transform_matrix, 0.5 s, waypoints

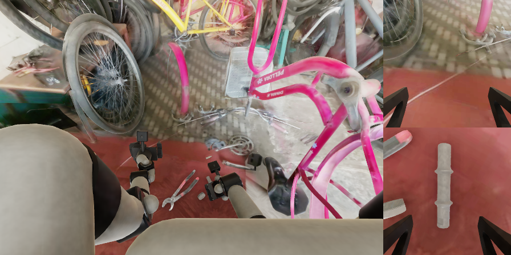R 444 -44 52, 35 11 -93, 35 -94 2, 69. L 614 265 166, 94 1 -34, 1 -100 -1, 90. Base. Camera 64 60 848, 69 1 -72, 1 -100 -1
right matrix: 0.869 0.347 0.353 0.444 0.329 -0.938 0.114 -0.044 0.371 0.017 -0.929 0.052; gripper: 0.069
left matrix: 0.345 0.007 0.939 0.614 -0.006 -1.000 0.010 0.265 0.939 -0.009 -0.345 0.166; gripper: 0.090
base: 0.000 0.000 0.000

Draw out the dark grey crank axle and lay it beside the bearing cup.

right matrix: 0.859 0.349 0.374 0.486 0.328 -0.937 0.119 -0.035 0.392 0.020 -0.920 0.089; gripper: 0.071
left matrix: 0.338 -0.007 0.941 0.616 -0.011 -1.000 -0.003 0.259 0.941 -0.010 -0.338 0.168; gripper: 0.089
